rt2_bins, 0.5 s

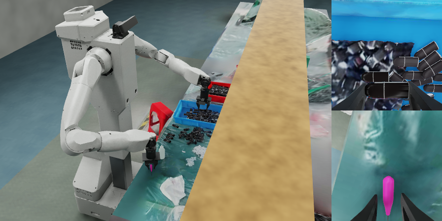R 370 -268 14, -1 0 -100, 91 42 -1, 29. L 534 315 93, 1 -17 -99, -100 -8 0, 51. Camera 884 -1455 1307, -28 78 -56, 94 34 0

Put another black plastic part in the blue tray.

0 130 152 176 151 130 95 134 141 159 94 128 128 130 226
